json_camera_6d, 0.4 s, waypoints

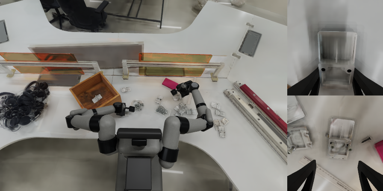R 320 -13 1329, -2 48 88, -41 -80 43, 61. L -183 146 1299, -4 49 87, -5 87 -49, 45. Camera 1229, 2 -48 -88
{"right": {"position": [0.320, -0.013, 1.329], "rotation": [-0.912, 0.354, -0.208, -0.411, -0.805, 0.429], "gripper": 0.061}, "left": {"position": [-0.183, 0.146, 1.299], "rotation": [0.998, 0.059, 0.010, -0.047, 0.872, -0.488], "gripper": 0.045}}

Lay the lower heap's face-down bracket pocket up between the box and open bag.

{"right": {"position": [0.318, -0.010, 1.331], "rotation": [-0.912, 0.352, -0.211, -0.410, -0.802, 0.434], "gripper": 0.062}, "left": {"position": [-0.183, 0.146, 1.299], "rotation": [0.998, 0.059, 0.010, -0.047, 0.871, -0.489], "gripper": 0.004}}
